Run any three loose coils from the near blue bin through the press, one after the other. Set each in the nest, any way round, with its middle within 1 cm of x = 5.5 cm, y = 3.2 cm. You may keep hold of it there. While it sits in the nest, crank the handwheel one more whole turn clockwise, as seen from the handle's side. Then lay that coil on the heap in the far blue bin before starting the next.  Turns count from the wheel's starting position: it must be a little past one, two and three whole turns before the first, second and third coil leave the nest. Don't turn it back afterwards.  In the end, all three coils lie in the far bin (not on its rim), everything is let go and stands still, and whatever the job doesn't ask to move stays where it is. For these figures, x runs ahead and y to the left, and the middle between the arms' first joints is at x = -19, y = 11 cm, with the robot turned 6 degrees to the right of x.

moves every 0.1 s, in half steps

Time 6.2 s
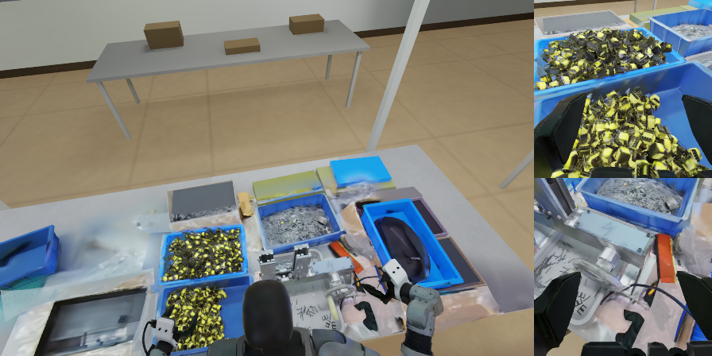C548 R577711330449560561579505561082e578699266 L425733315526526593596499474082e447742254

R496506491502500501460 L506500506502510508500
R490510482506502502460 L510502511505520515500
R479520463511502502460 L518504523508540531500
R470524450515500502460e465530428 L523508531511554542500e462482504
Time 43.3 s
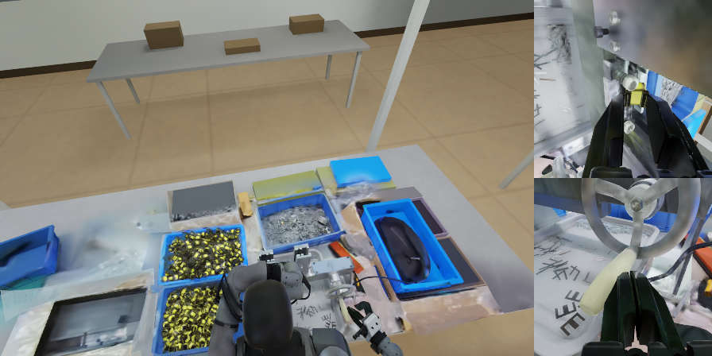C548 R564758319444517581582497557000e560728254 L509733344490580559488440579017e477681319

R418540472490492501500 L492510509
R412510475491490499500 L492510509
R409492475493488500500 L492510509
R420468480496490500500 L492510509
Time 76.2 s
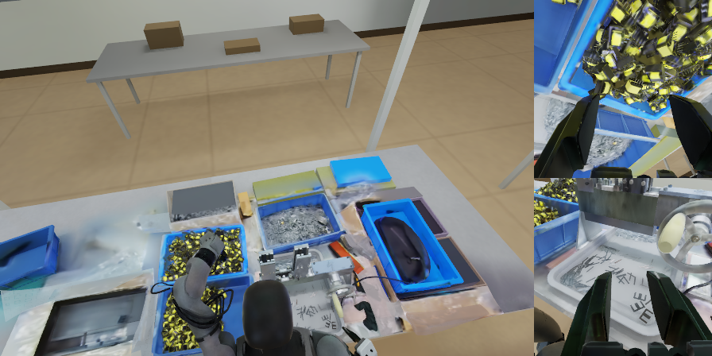C548 R551742298440520577579499561029e553705237 L445731362495597524431479569059e443672310

L486492444500446486500
L489490443501448487500e455506467
L494494454500460488500e462510474
L502496463498472492500
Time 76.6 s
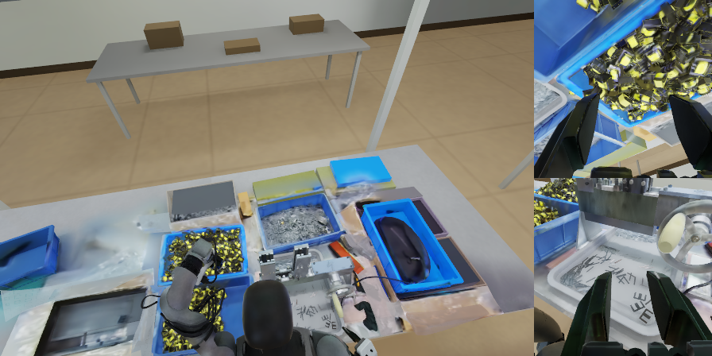C548 R551742298440520577579499561029e553705237 L441729353494597525411484544059e436672304

L507498481498488496500
L509502489
L508504495
L507502497
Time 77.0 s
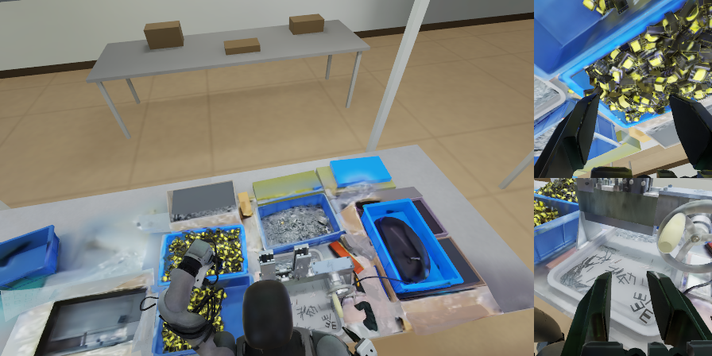C548 R551742298440520577579499561029e553705237 L441729352494597524409485540059e435672303

L507504497
L506504499
L506502499
hold
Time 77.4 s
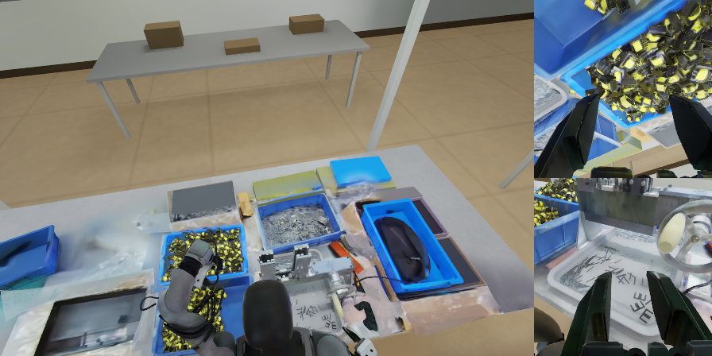C548 R551742298440520577579499561029e553705237 L442729352495597524410485540059e435672303

hold
hold
hold
hold
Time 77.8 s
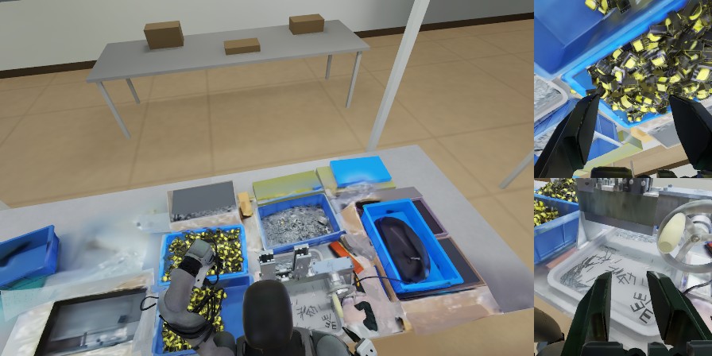C548 R551742298440520577579499561029e553705237 L442729352495597524410485540059e435672303

hold
hold
hold
hold
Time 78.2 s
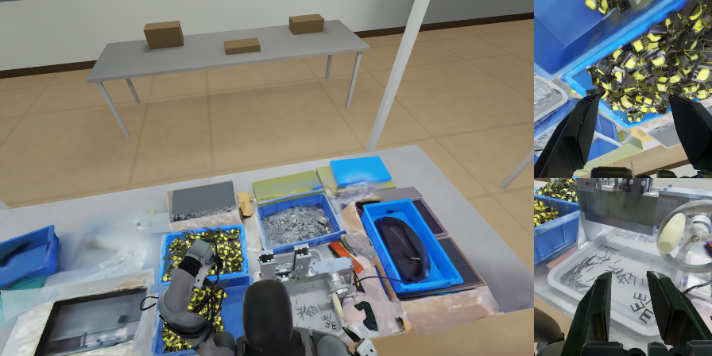C548 R551742298440520577579499561029e553705237 L442729352495597524410485541059e435672303

hold
hold
hold
hold
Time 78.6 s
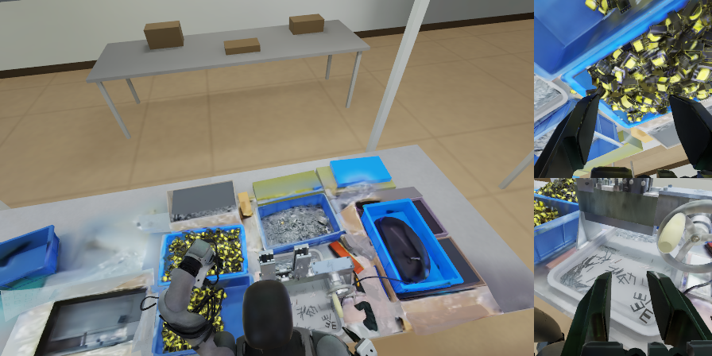C548 R551742298440520577579499561029e553705237 L442729352495597524410485541059e435672303

done
